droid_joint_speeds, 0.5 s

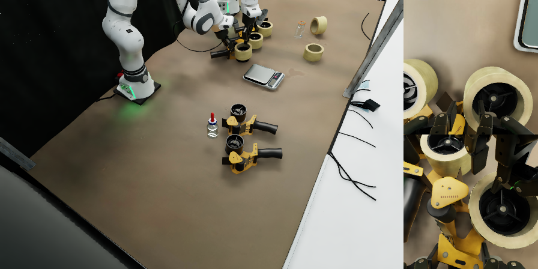R joints 73 22 -10 -139 -6 186 13, 270 1 63, 24 35 -91, 83 -56 0, 59. L joints -36 22 -18 -119 12 139 -67, 353 59 103, 0 0 -100, 10 -99 0, 35. Camera 851 -1134 867, -37 48 -80, 84 54 -6

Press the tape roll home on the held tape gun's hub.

[0.00, 0.00, 0.00, 0.00, 0.00, 0.00, 0.00, 0.79, 0.04, 0.35, -0.07, 0.50, -0.22, -0.33, 0.19, 0.14]
